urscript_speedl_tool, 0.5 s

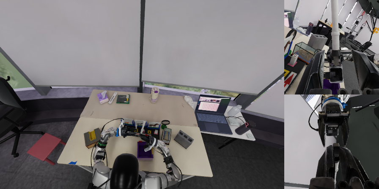R 16 811 327, -90 -35 27, -6 -50 -86, 9. L -27 778 347, 99 -11 -2, -7 -48 -88, 40. Camera 1019, 2 74 67, 100 -3 0

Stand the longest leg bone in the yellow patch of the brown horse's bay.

speedl(in_tool([0.001, 0.001, 0.001, 0.00, 0.02, -0.02]), a=5) # right
rq_move(255) # right
speedl(in_tool([0.000, 0.000, 0.000, 0.00, 0.00, 0.00]), a=5) # left
rq_move(128) # left
